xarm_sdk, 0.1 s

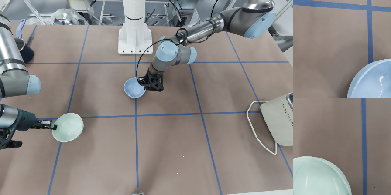R 671 -391 109, 0 24 -97, -2 -97 -24, 3. L 440 54 52, -1 -25 -97, -2 -97 25, 3. Camera 808 5 708, -42 7 -91, 6 100 5
right.set_servo_cartesian([671.4, -391.0, 109.4, -166.1, 0.3, -1.2])
right.set_gripper_position(26)
left.set_servo_cartesian([440.0, 53.8, 51.8, 165.7, 0.1, -1.3])
left.set_gripper_position(32)

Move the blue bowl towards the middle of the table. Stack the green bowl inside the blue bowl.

right.set_servo_cartesian([671.4, -391.2, 109.4, -166.0, 0.3, -1.2])
right.set_gripper_position(0)
left.set_gripper_position(414)
